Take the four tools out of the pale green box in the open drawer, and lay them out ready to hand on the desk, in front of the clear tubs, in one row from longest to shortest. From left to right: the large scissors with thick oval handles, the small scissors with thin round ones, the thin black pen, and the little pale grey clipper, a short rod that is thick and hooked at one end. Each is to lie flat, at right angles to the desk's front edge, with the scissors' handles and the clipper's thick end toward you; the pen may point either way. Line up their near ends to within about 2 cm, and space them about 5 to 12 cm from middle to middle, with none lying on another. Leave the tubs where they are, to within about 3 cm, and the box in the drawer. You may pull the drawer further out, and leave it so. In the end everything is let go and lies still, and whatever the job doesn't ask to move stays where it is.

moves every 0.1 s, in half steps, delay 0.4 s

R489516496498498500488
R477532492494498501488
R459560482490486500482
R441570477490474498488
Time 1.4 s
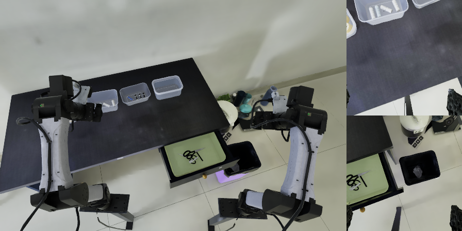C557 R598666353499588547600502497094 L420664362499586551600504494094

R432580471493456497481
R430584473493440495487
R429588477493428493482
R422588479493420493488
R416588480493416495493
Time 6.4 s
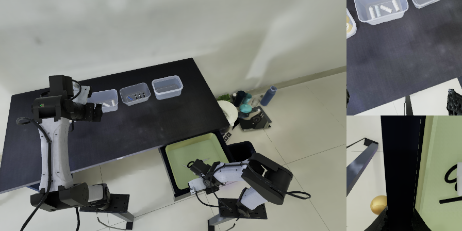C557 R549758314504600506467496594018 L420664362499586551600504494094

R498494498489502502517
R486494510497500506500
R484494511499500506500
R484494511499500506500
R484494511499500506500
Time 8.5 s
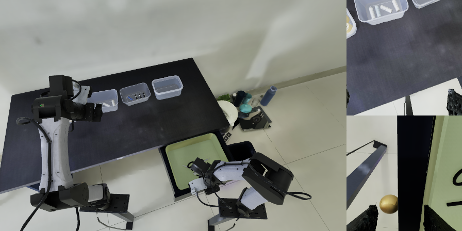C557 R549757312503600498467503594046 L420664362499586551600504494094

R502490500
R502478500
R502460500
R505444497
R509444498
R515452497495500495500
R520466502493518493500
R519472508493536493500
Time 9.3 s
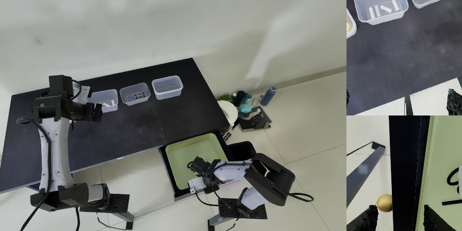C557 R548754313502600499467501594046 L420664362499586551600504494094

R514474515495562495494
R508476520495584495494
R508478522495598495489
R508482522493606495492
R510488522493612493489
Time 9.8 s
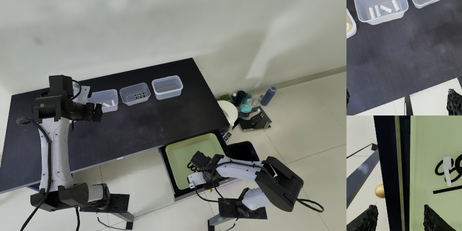C557 R547747316501600499476501597045 L420664362499586551600504494094

R509490526493614493493
R509492530493614493489
R508494534494616491493
R508506536494616491500
R508516536494616489500
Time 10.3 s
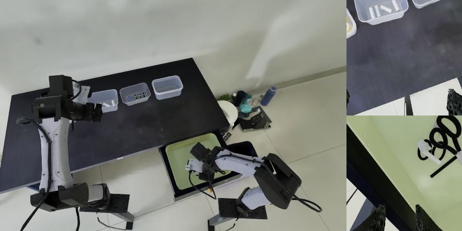C557 R546743322500600499526501597030 L420664362499586551600504494094

R512534533496614489500
R512544533498614489500
R511552530501614494500
R506556534505614497500
R504556531506614499500
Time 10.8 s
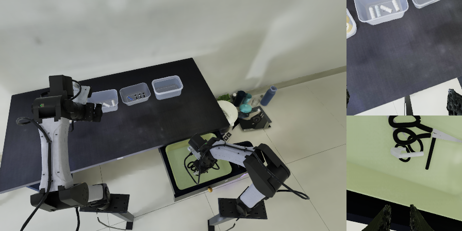C557 R544744331501600495584501554020 L420664362499586551600504494094

R503558525506614499500
R505556517508614501500
R508554512508616501500
R512552502506610499500
R512550500504604499500
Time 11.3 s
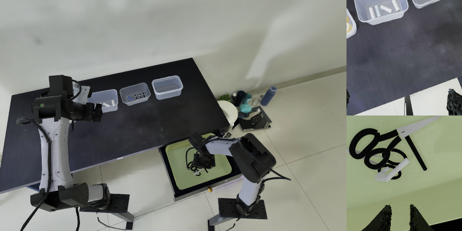C557 R545754336501600494600498491020 L420664362499586551600504494094

R513536496504574499500
R513522494502548498500
R514512490500528498500
R516508489499516496500
R519510485497512495500
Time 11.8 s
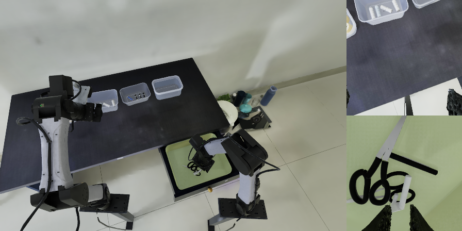C557 R544763339497600498579501438020 L420664362499586551600504494094

R519510483495508495500
R517508485495506495500
R512504492
R507504493
R507502493
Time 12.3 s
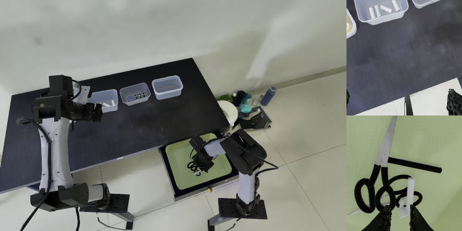C557 R543764339496600501566504425020 L420664362499586551600504494094

R507502493
R505500495
R505500497
R504500499
R504500499
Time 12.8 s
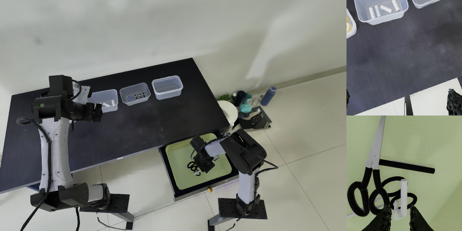C557 R544765338497600500564502423020 L420664362499586551600504494094

hold
hold
hold
hold
hold
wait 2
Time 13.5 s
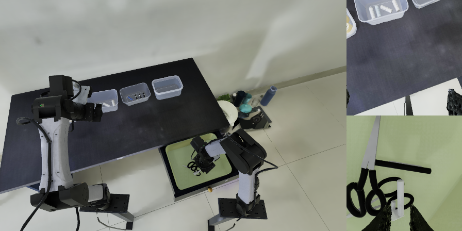C557 R545765338497600499564501423020 L420664362499586551600504494094

R499514504
R499526506
R497532507
R491526517507500503500
R488520522509500506500
R488518522509500506500
R488518518509500504500
R489518516509500504500
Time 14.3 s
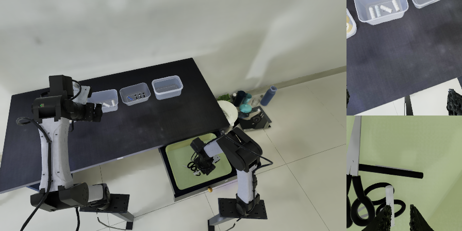C557 R546769336500600495564496423020 L420664362499586551600504494094

R489514516507500503500
R489516514507500503500
R489520514507500503500
R489510516507500503500
R488504518509500506500
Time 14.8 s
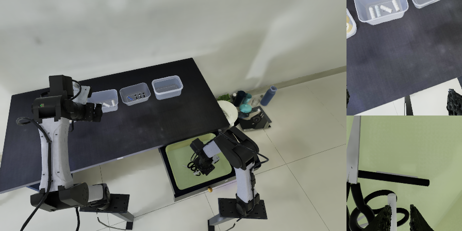C557 R546772337500600496563497423020 L420664362499586551600504494094

R489500516509500506500
R489500516507500505500
R489500514507500503500
R489500514507500503500
R490500512507500503500
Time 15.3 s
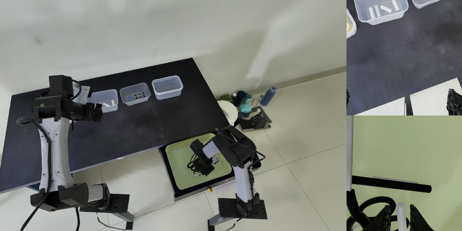C557 R546774336500600496563497423020 L420664362499586551600504494094

R492500509506500503500
R497500504
hold
R503500496
R503500494
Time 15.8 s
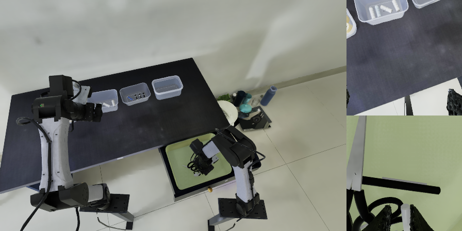C557 R545775338498600499564500423020 L420664362499586551600504494094

R503500496
R503500496
R503500496
R503500496
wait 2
R501500496498500500487
R501500496498500500487
R503500496498500500493
R503500496
